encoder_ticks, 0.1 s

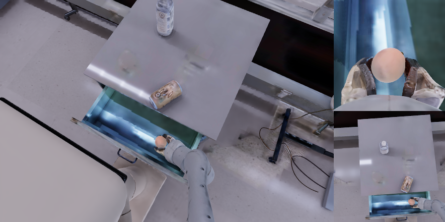R joints -48 15 59 123 41 43 -106, 267 -67 -180, 10 67 -74, 99 -6 8, 48. Camera 192 -141 657, 25 14 -96, 50 -87 0
1502,2216,2724,3449,2516,2533,839,48

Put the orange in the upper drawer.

1507,2219,2725,3449,2512,2536,836,82
